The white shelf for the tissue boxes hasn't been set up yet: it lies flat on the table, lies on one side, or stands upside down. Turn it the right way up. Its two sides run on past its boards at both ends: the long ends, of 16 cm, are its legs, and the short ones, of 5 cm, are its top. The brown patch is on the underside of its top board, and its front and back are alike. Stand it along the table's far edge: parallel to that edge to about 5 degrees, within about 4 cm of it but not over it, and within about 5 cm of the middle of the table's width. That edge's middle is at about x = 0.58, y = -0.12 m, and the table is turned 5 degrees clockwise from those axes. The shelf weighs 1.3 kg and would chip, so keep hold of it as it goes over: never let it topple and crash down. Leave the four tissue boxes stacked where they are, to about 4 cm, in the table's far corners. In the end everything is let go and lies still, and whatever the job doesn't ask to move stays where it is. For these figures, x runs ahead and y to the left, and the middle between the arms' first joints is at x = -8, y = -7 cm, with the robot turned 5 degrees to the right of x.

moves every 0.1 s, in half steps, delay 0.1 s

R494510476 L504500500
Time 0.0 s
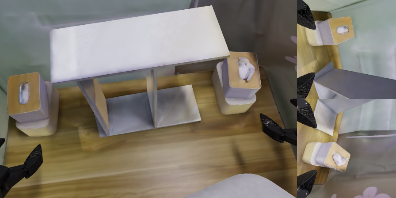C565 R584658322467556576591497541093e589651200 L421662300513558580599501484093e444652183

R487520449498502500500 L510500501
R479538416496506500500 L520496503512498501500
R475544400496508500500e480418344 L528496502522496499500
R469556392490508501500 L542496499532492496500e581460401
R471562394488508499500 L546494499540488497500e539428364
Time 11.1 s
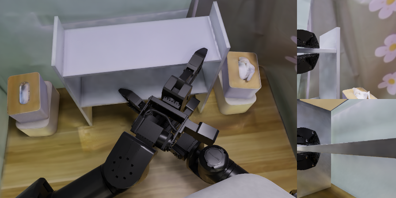C565 R478678342424500565500600500009e586653241 L539635350555498584501600502010e438646242

R501528492 L498526500
R500500500500500500492 L500500500500500500491
hold
hold
R502506498
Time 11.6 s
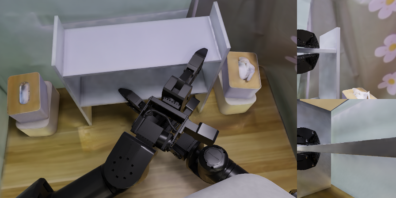C565 R478678342424499565499600501009e586653242 L539635350555498584501600502010e438646242

R502506498
R502508498500500500540 L500504500500500500540
R502510500500500500540 L500506500500500500540
R502514498498500498540 L498504498500500500540
R505526492496500496525 L498502496500500500526
R516534477494500496513 L489500483500500500514
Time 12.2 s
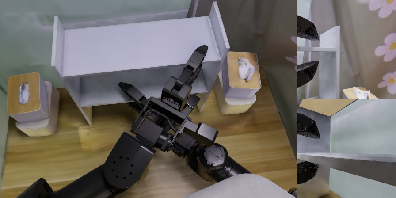C565 R478674344424495565496600503050e587652242 L539636350555498584500600502049e437646241

R528536468494500496506 L482500471500500500506
R549538451494500494500e552496465 L469502452
R562538440494500494500e565492454 L460502435
R565542432492498493500 L457504429
R564540434492498495500 L457504429
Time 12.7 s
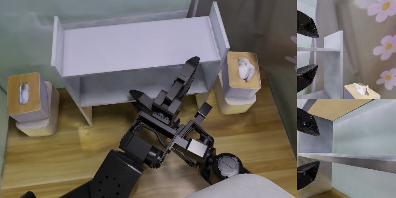C565 R487674335424495565497600504060e596651236 L532636339555498584500600502059e430647234

R553536449494500496500 L466502446
R537538458492500495500 L477500460
R520534473492500495500 L487498479
R511534485494500494500 L497498492
R505532490494500496500 L500496500
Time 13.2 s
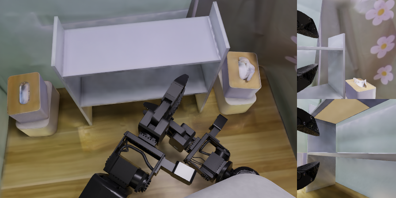C565 R496675328424495565496600503060e605649229 L525637329555499584500600501059e422646226

R505534490494500496500
R505534490494500494500
R505534490494500494500
R503524492
R502516494
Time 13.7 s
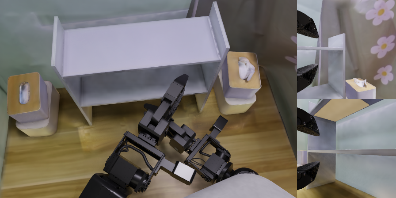C565 R497677327424497565498600502060e605649228 L525637329555499584500600501059e422646225

R500508496
R500506498
hold
hold
hold
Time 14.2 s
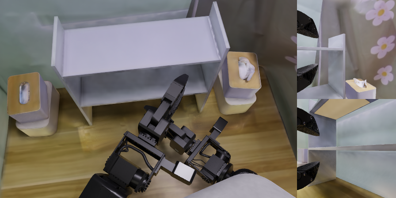C565 R497679326424498565499600501060e605649228 L525636329555499584500600501059e422646225

hold
hold
hold
hold
hold
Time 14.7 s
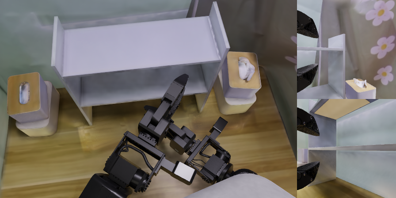C565 R497679326424498565499600501060e605649228 L525636329555499584500600502059e422646226

hold
hold
hold
hold
hold
